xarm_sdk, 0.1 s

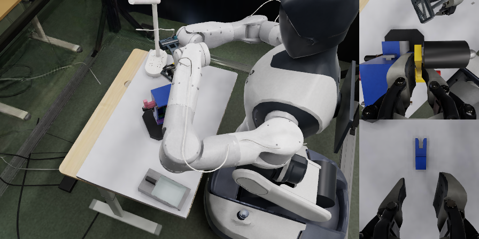R 469 -162 59, 14 32 -94, 92 -39 0, 39. L 409 -11 316, 37 -38 -85, -72 -69 -1, 7. Camera 110 743 1244, 19 -51 -84, -94 -35 0
right.set_servo_cartesian([468.5, -162.1, 58.6, 179.9, -20.1, 67.1])
right.set_gripper_position(263)
left.set_servo_cartesian([409.0, -10.9, 316.1, -179.4, -32.0, -46.7])
left.set_gripper_position(46)

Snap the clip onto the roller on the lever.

right.set_servo_cartesian([470.7, -160.0, 50.9, 179.9, -20.1, 67.1])
right.set_gripper_position(226)
left.set_servo_cartesian([409.0, -10.9, 316.1, -179.5, -32.0, -46.8])
left.set_gripper_position(0)
